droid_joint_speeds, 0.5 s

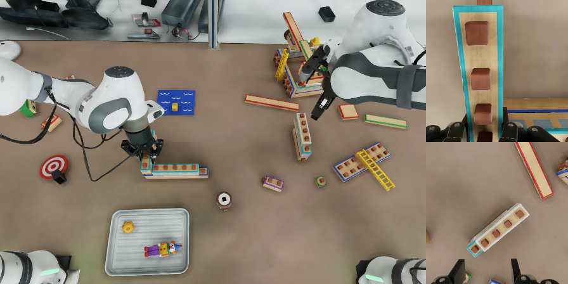R joints 40 -1 -18 -130 1 129 -31, 475 -329 223, 0 0 -100, 80 -60 0, 55. L joints 1 23 -37 -131 6 137 -40, 367 228 62, -27 -3 -96, 3 -100 2, 32. Camera 11 -1 904, 45 0 -89, 2 -100 1

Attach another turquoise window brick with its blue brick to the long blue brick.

[0.00, 0.00, 0.00, 0.00, 0.00, 0.00, 0.00, 0.37, 0.00, 0.00, -0.01, -0.01, 0.00, 0.01, -0.01, 1.00]
